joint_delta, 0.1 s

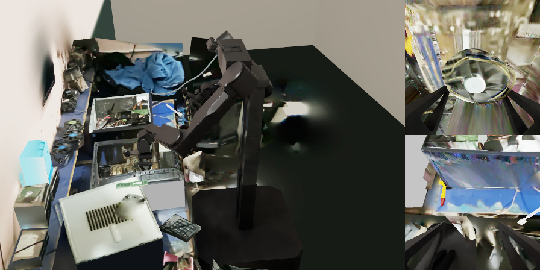R joints 39 11 -7 -128 -13 1 45, 326 -254 164, 70 4 -71, 5 -100 0, 99. L joints 47 -15 -81 70 77 57 -59, 550 84 50, 0 0 -100, 5 -100 0, 99. Torso joints 21. Base. Camera 419 1689 1324, -8 -82 -56, -100 10 0

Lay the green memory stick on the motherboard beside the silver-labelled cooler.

L501500500513500528483501 B500500500
